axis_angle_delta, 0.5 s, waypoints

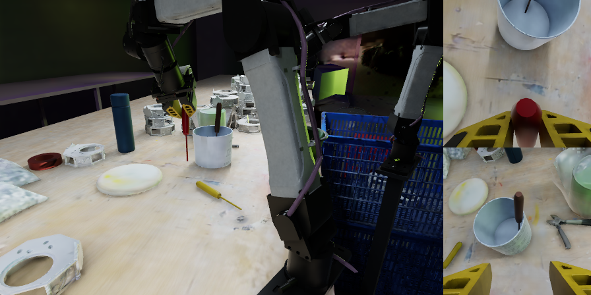R 368 -66 250, 62 52 -58, 47 -84 -26, 42. L 391 222 193, 14 -47 -87, -78 -60 20, 17. Camera -124 629 342, 65 -68 -35, -72 -69 0

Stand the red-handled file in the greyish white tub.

right position: -0.1 0.0 -0.2; rotation: 0.13 0.85 0.52 0.6; gripper: 4.2
left position: 6.5 -9.5 8.3; rotation: -0.87 -0.48 0.05 30.1; gripper: 0.2
